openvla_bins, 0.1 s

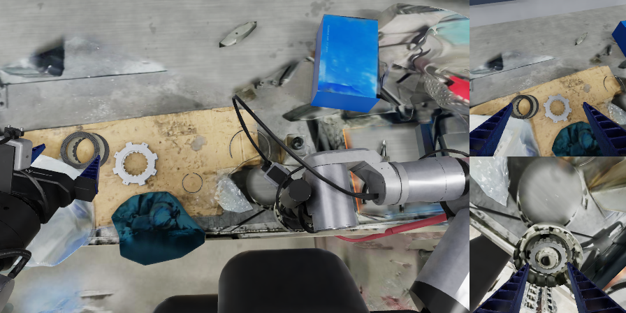R 148 119 880, -6 20 98, 68 -71 19, 57. L -296 -5 685, 18 -61 77, 98 20 -8, 103. Camera 941, 0 -26 -97

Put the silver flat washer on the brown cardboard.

128 128 130 128 128 128 137 128 128 128 128 128 128 255
